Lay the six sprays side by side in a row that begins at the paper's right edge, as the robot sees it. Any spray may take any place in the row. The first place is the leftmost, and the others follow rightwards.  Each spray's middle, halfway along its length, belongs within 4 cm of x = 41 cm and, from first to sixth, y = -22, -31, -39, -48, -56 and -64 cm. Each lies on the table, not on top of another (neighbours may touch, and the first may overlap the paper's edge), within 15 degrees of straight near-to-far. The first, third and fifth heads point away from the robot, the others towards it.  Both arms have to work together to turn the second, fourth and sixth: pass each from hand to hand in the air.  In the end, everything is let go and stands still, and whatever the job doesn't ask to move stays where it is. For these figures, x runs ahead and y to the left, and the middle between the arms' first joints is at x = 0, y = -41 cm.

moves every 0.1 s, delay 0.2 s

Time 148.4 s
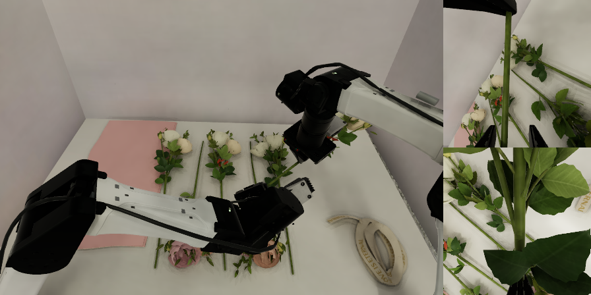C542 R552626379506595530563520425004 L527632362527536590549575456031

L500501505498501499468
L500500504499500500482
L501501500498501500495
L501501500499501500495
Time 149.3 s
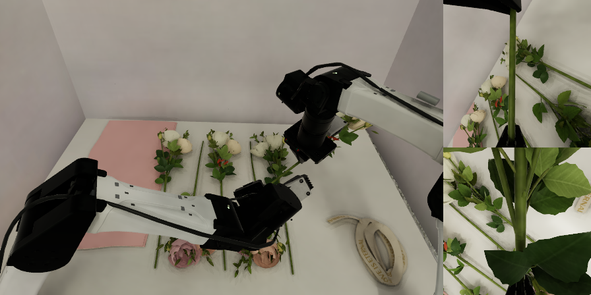C542 R553626379506595530563520425023 L527632364528538588549574453005

L499497499
L499496499
L499496499
R502493497501500501500 L499496500
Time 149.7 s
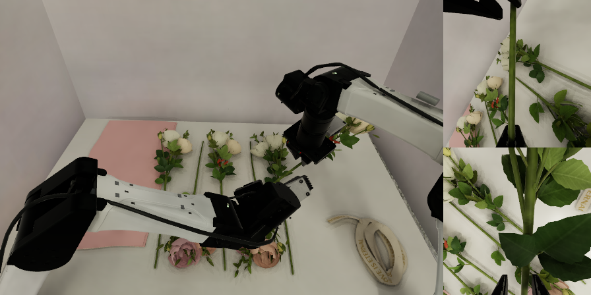C542 R552626379505595530563520425024 L527633364529538588548573452005

R503487493503500502500 L498496501
R503476488505500503506 L497497504501504500495
R504468483506500504506 L496497506499510500495
R506465481505499503506 L495497508498518500495
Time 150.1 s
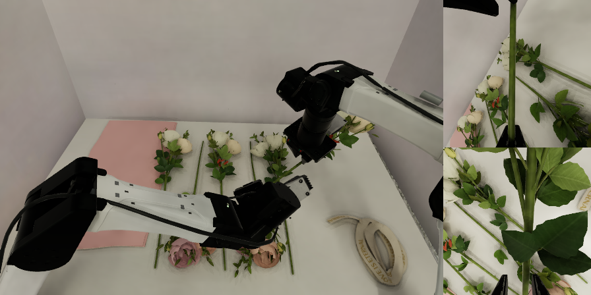C542 R552622379503594533562524426025 L527633364528538588548574453005

R509466481503499501500 L496489511496524498495
R511475483500495498500 L501473512497528493495
R511479485500490496500 L507463511497531489495
R511492484499483494500 L511463506497534489495
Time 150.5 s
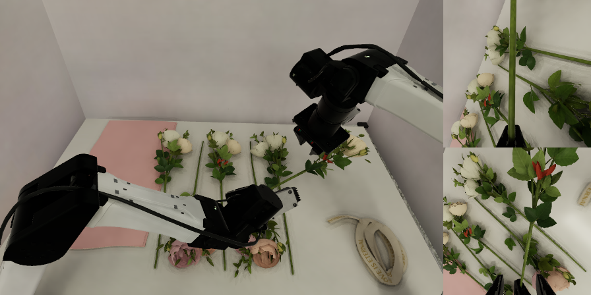C542 R552609374497592540562533429031 L521642367536546581533575443005

R511501483500476493500 L512469503497535491495
R510509483500471493500 L511474501497536492495
R509517485500469492500 L509476499497537493495
R502517490501467493500 L508475498497537493495
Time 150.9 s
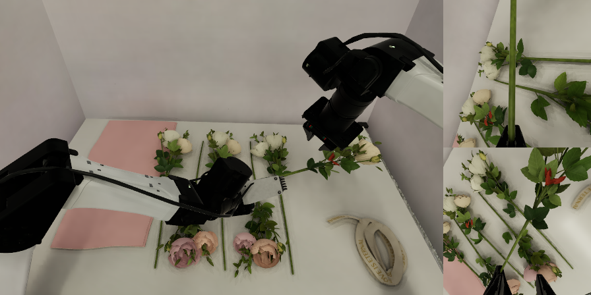C542 R555605368494591540573532440031 L520639373555549567521570432005

R499517495502467494500 L507473496497537492495
R493517498502467494500 L507472494497538492495
R489516499502467495500 L507470493497538493495
R485515499503467495500 L508469494497539493495
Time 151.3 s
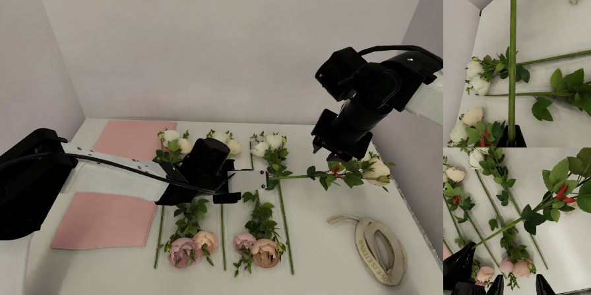C542 R556608364487591538589528463031 L518641377570553547502565424005

R483516498503466495500 L508472494497539493495
R482516497503466495500 L505483492496539495495
R482515498503466495500 L501497489493539498495
R480515497503466495500 L499502487492539500496
